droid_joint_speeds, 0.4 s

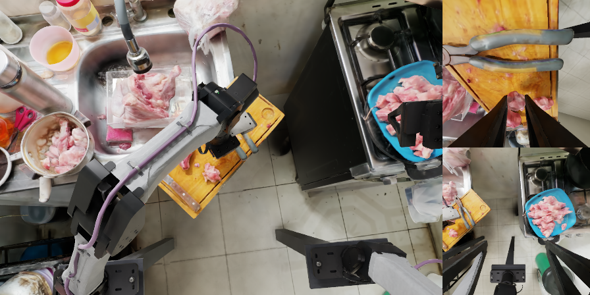R joints -12 74 91 -80 -5 -12, 271 -352 313, 45 -1 -89, 1 -100 1, 90. L joints -45 134 112 -71 0 17, 311 -3 59, -4 3 -100, -88 -47 2, 25. Camera 142 -7 769, 22 -1 -98, -8 -100 -1

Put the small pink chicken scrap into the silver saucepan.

[0.42, -0.04, -0.19, 0.05, 0.17, 0.31, 0.00, 0.50, -0.60, -0.66, 0.05, -0.01, 0.50, 0.77]
